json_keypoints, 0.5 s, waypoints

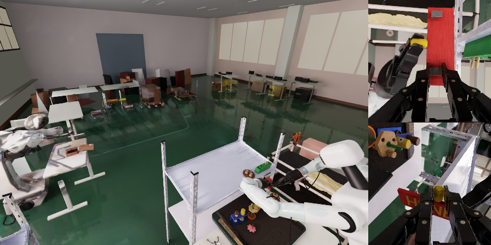R 481 -48 345, 28 85 -44, -9 48 87, 14. L 505 -18 383, 13 -88 -46, 98 17 -5, 16. Camera -117 1122 1421, 79 -45 -42, -49 -87 0
{"right": {"points": [446.4, -150.2, 397.0, 482.0, -55.8, 330.0, 479.0, -39.8, 359.4]}, "left": {"points": [490.0, 87.7, 437.4, 523.3, -14.9, 381.9, 487.7, -21.0, 383.5]}}

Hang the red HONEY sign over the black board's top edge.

{"right": {"points": [446.4, -150.8, 397.5, 481.5, -53.1, 336.7, 479.7, -43.6, 354.2]}, "left": {"points": [490.0, 87.3, 437.4, 530.5, -14.1, 381.6, 480.4, -22.6, 383.9]}}
